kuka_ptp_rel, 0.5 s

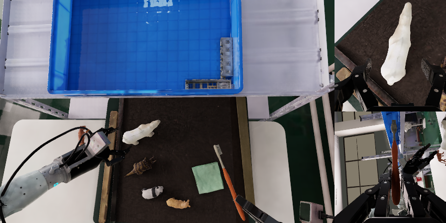R joints 25 -46 -31 48 -10 -80 49, 366 -115 342, 57 82 2, -9 9 -99, 13. L joints -68 40 59 -52 63 43 -13, 520 243 151, 51 -47 -72, -73 -68 -7, 78. Camera 446 8 895, 23 11 -97, 7 -99 -10

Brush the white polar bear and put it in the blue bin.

R: GRIP(0.0)
L: PTP_REL {A1 1.36, A2 7.57, A3 -3.62, A4 14.28, A5 -3.08, A6 2.59, A7 11.75}
L: GRIP(78.5)
